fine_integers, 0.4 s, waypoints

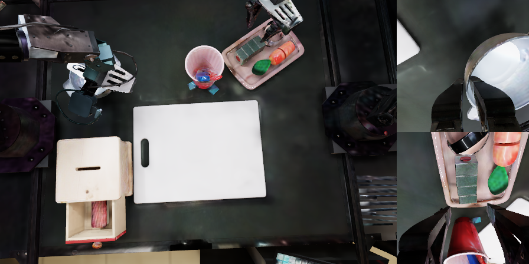R 224 -186 108, -11 13 -99, -84 -55 3, 46. L 118 200 62, 4 13 -99, 40 91 13, 3. Camera -134 -23 712, 17 0 -99, -5 -100 -1
22405,-18647,10770,-27033,14636,2495,4634,11830,19983,6247,6440,30579,2055,341

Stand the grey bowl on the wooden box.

22405,-18648,10764,-27034,14637,2496,4614,10795,19515,9970,6596,30506,1814,0
